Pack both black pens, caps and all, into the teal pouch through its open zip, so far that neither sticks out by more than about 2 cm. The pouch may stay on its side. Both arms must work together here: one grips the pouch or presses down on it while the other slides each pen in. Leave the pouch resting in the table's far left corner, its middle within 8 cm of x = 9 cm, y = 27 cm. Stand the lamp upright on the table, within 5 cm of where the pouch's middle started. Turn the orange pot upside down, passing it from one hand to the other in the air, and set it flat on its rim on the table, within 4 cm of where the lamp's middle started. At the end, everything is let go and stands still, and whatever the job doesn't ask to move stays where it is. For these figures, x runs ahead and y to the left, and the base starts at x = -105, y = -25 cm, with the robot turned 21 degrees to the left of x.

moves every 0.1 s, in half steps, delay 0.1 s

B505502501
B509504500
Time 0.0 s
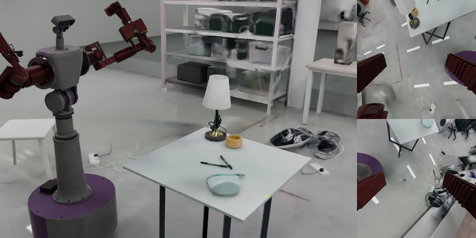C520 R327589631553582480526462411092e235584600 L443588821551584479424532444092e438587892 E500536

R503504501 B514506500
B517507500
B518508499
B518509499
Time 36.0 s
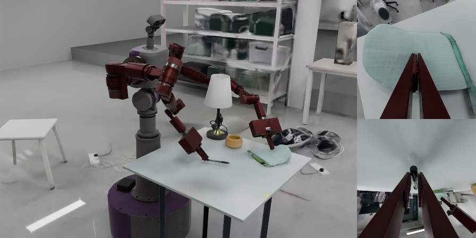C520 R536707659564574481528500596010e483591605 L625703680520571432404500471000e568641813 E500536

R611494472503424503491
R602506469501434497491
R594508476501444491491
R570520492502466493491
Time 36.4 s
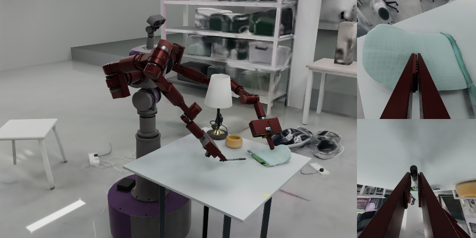C520 R558705654566574515478500598010e473575603 L625703680520571432404500471000e568641813 E500536

R546528503501486497491
R529524508
R517516506
R508508503
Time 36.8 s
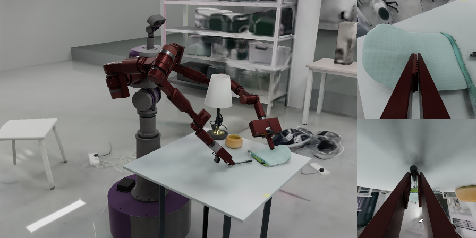C520 R567710654565573522467501594010e477579603 L625703680520571432404500471000e568641813 E500536

hold
hold
hold
R507500502 L500502500
R517500504
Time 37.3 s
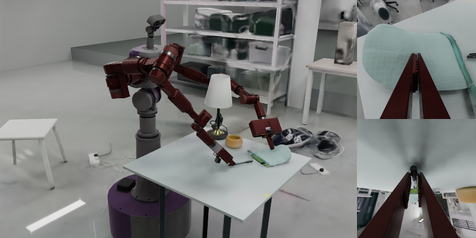C520 R568711654565573522467501594010e478580604 L625703680520571432404500471000e568641813 E500536

R524498508
R530500510
R535500512
R538500515 L498502501
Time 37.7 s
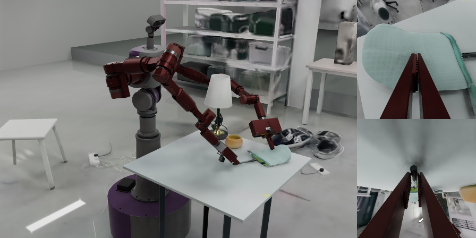C520 R574710656565572523467501594010e483580608 L625703680520571432404500471000e568641813 E500536

R550500519
R560502522
R561502524 L500502500
R563502525
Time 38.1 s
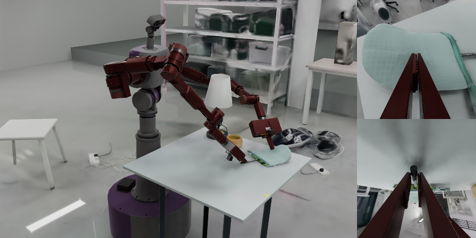C520 R585710660565572522467501594010e491579617 L625703680520570432404500471000e568641813 E500536

R561500524
R557500521
R538502515
R523500510 L500502500
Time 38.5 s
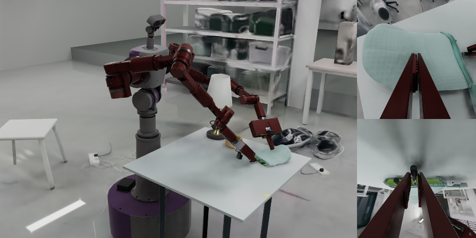C520 R598710664565572523467501594010e499579628 L625703680521570432404500471000e568641813 E500536

R510500505500500500515
R503500503500500500515
R495500498502502499506
R488500496501502497500
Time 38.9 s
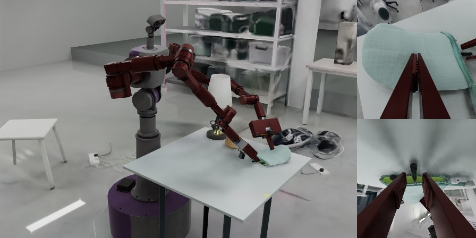C520 R599711665565572523467501594024e500580630 L625703680521570432404500471000e568641813 E500536

R477500492502500493500
R467498487503500492500
R463498482503502492500
R465496486505502490500
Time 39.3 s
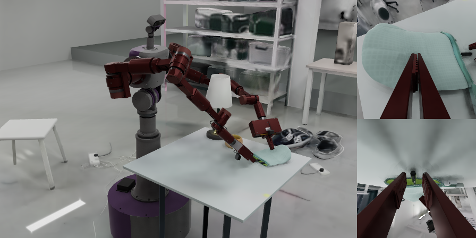C520 R594710664569569524467501594024e494584619 L625703680521570432404500471000e568641813 E500536

R474500489503502492500
R482502492
R490500497502500499476
R497500499500500500476
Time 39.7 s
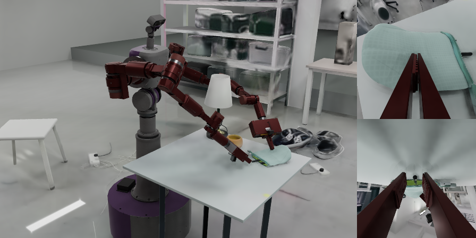C520 R589710661572565524468500595014e486590609 L624703680520571432404500471000e568641813 E500536

R507500502
R517500504
R530500510
R538500515
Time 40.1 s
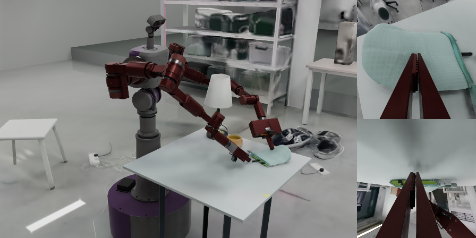C520 R591710662572565524468501595000e488590610 L624703680520571432404500471000e568641813 E500536

R539502517
R540502515
R533500513
R521500509
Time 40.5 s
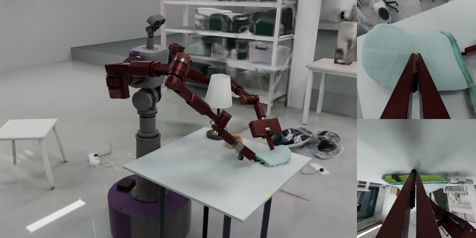C520 R600710665572565524468501595000e494590617 L624703680520570432404500471000e568641813 E500536

R510500505
hold
hold
hold
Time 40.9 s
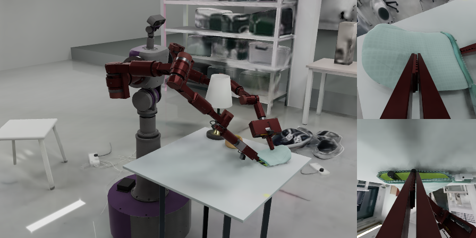C520 R602710666572565524468501595000e495590619 L624703680520570432404500471000e568641813 E500536

R490492497 L500492500
R483484494 L499484503
R465466488 L500470506
R447452486501500497500 L500456506
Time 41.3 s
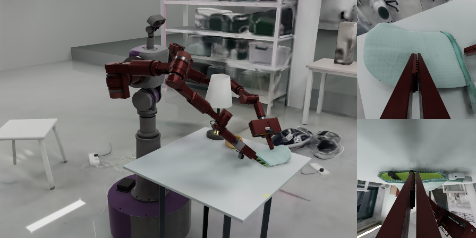C520 R598708666571565525467500594000e493588616 L624702681520571433404500471000e569640814 E500536

R440446510504502488540e430508424 L498450507
R437442531505506479540 L499448509
R433444565509508469540 L501450508
R431446578511510462532 L501450508
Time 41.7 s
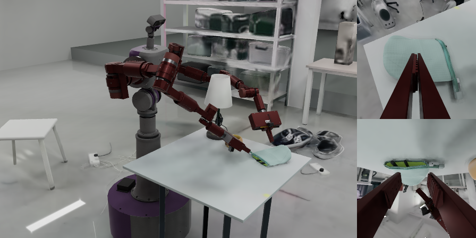C520 R586696670580556524470502595047e480592603 L624692683520571433404500471000e572636818 E500536

R424458585513506463519 L500462504
R427460588512502465500 L499474503
R431460589511494472500e503562507 L501488502
R433466588510486481500e514528514
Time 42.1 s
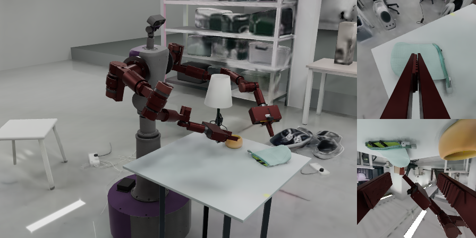C520 R571686688592530525473501596072e471617595 L623685683520571433404500471000e574633820 E500536

R434468590507476484500
R436472585506470489500
R436478585505464492500e504484499
R441480581505460492500e506476500
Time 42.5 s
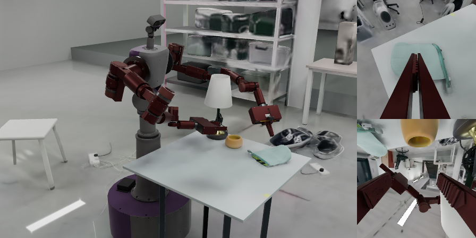C520 R557679707588518543456499590072e471621596 L623685683520571433404500471000e574633820 E500536

R443482580506458489500
R449480578508462486500
R470482576508470486500e522518517
R489482575508478488500e540514532
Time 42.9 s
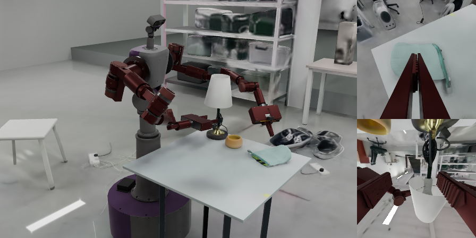C520 R546675725573508568432499573072e472622597 L623685683520571433404500471000e574633819 E500536

R514486574503486492500
R536488570500492496500
R544488562
R543488554e559488552
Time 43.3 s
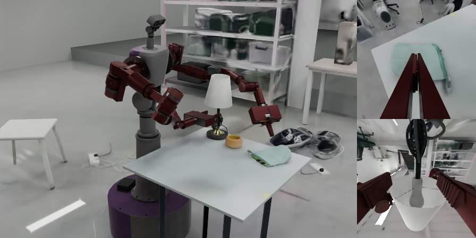C520 R550672740566503575425501566072e482624605 L623685683520571433404500471000e574633819 E500536

R529492536e544484541
R518494523
R507498512
R501498504
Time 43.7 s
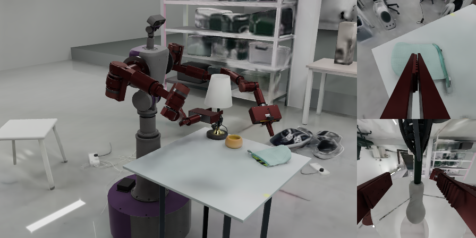C520 R556671747566503575425501566072e489622612 L623685684520571433404500471000e574633820 E500536

hold
hold
R508500514500498500478
R515502527501496502478
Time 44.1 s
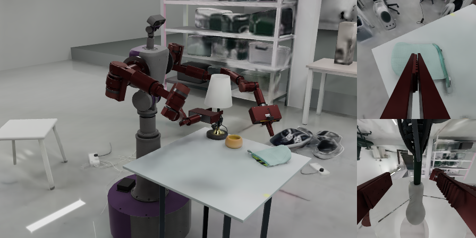C520 R556671747566503575425501566065e490622613 L623685684520571433404500471000e574633820 E500536

R522500534501496502492
R525500537
R520500529
R515500522
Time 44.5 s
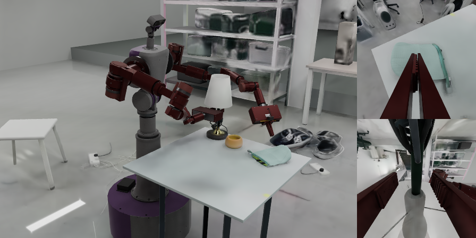C520 R561670754564503577423500564052e494623618 L623685684520571433404500471000e574633820 E500536

R509500512500498500460e513492516
R501498504500498500460e507490508
R501498502499500498471
R501500502499500498484
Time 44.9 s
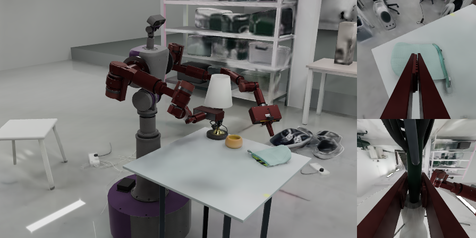C520 R562670756564503577423500564016e496622620 L623685684520571433404500471000e574633820 E500536

R500500500500500500486
R500500500500500500486
R500500500500500500486
R500490500
R500482500
R494474490
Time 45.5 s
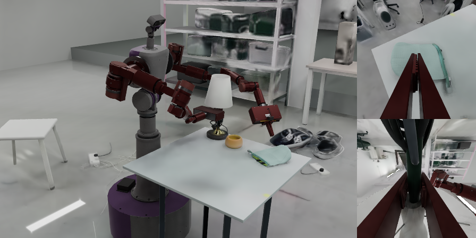C520 R562670756564503577423500564015e496621620 L623685684520571433404500471000e574633820 E500536

R488464481499500498490
R476474454
R462486429502498499490
R457492416
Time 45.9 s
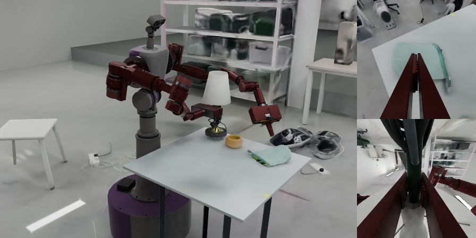C520 R558665750563503578422501563015e492615614 L624685684520571433404500471000e574633820 E500536

R455492410e441454437
R458494409500500500490e442446445
R457494411
R467494408
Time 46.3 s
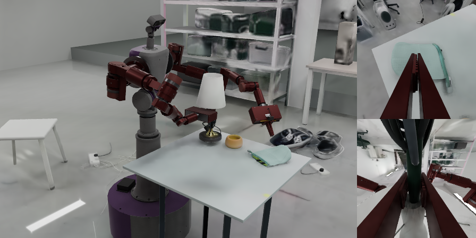C520 R548664731562503578421501562015e479608601 L624685684520571433404500471000e574633820 E500536

R473496403
R480496403500506500490e442446467
R484496403500508500490e453440478
R493494400499508498490
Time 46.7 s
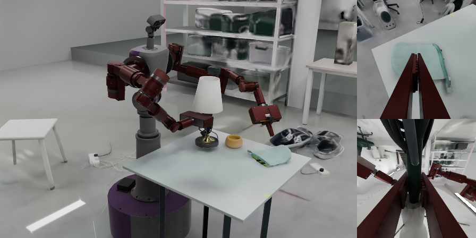C520 R541663711564503577423500564015e464600591 L623685684520571433404500471000e574633820 E500536

R499498397500510500490
R506498395500512500490
R515498394500514500490e462460491
R517498390499516498490e471460496 L492500507503498503540
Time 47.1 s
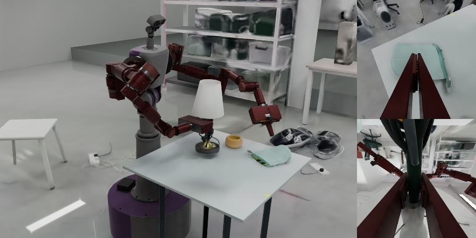C520 R542663689569503572428501570015e452592586 L623685684520571433404500471000e574633820 E500536

R518498392499516498490 L485502512507496506540
R519498394500514500490 L474502527513492512533
R520498391500514500490 L460504541518486519512
R520498391502516499490 L444504556526480522500
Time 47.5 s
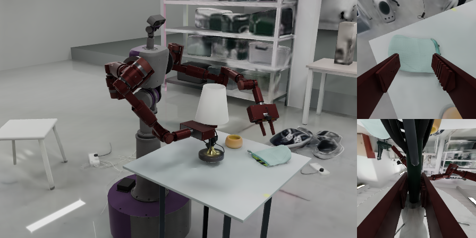C520 R545663666577503564436501577015e445586585 L619685688518577439406495466049e575630820 E500536

R520498391502516499490e487480501 L432506569531478524500
R520500391500516500490e497478503 L427504578535474525500
R519500394500516500490 L423504579538472526500
R519498394500514500490 L424504575538472522500
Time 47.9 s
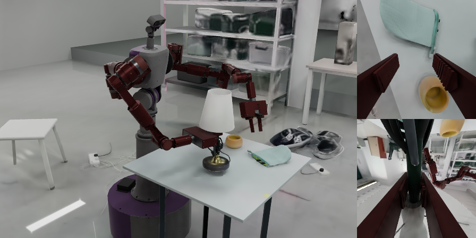C520 R549663642584503554446501584015e441583585 L605687704511592463417489446051e576624820 E500536

R519498394500514500490 L421504578538470522500
R520498391502516499490 L428508573537470518500
R518500392502516499490e510496503 L432512567536472514500
R516504408500512500490e519496504 L457528543523484508500
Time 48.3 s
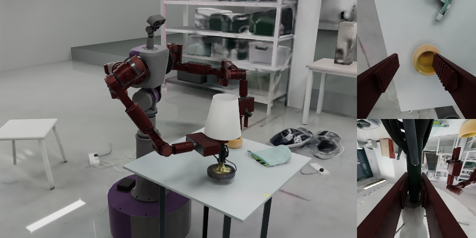C520 R553664619590503544456501590015e439583584 L588688720502600492433496426051e576620816 E500536

R514508426500510500490 L480544521511494502500
R508512460500506500490 L491540510
R503518490 L496528501
R500510500 L500514500
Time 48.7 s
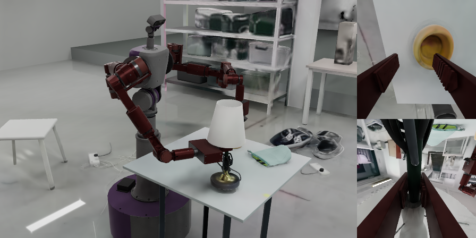C520 R555666606592503538462502592015e440584584 L584695725500600501437500423051e575622814 E500536

hold
hold
hold
R502506499 L500512494498500501492
R504512499502500499490 L502524489498500501492
